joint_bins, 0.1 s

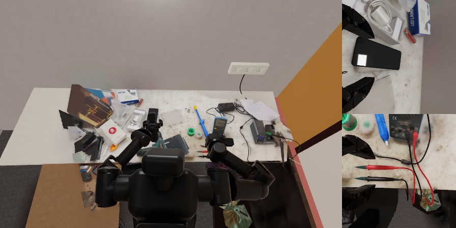R joints -11 -61 39 -127 -143 -49 -82, 323 -300 50, 1 1 -100, -100 -2 -1, 65. L joints -24 18 -41 -90 58 31 54, 568 99 40, 76 8 -65, 11 -99 0, 94. Camera -133 -11 1322, 51 -2 -86, 0 -100 2

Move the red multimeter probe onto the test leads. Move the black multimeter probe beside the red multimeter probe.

128 128 128 128 127 129 128 161 126 130 124 128 132 125 129 227
